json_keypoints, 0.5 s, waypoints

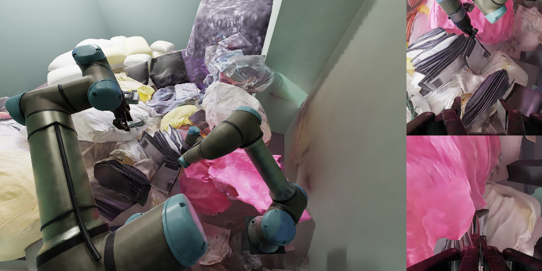R 446 187 16, -33 40 -86, -84 30 46, 4. L 373 336 534, 9 8 -99, -99 -8 -10, 52. Camera -98 -1 1016, 63 1 -77, -2 -100 -3
{"right": {"points": [485.1, 139.3, 118.9, 455.6, 183.8, 10.8, 435.9, 190.8, 21.6]}, "left": {"points": [362.6, 326.1, 652.8, 337.4, 332.5, 530.2, 409.0, 338.6, 537.1]}}

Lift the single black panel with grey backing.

{"right": {"points": [533.6, 76.8, 292.4, 502.7, 122.0, 185.1, 485.9, 127.9, 194.3]}, "left": {"points": [362.6, 326.3, 652.8, 337.3, 332.6, 530.2, 409.3, 338.9, 537.2]}}
